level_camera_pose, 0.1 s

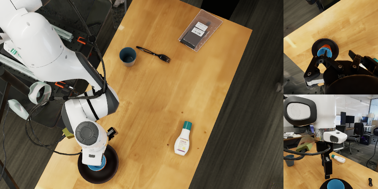R -157 1274 125, 1 100 1, 79 -1 61, 88. Camera 1420, 0 97 25, 100 0 0
R461819281501600501579499561088

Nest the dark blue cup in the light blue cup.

R462818293500600500573500568088
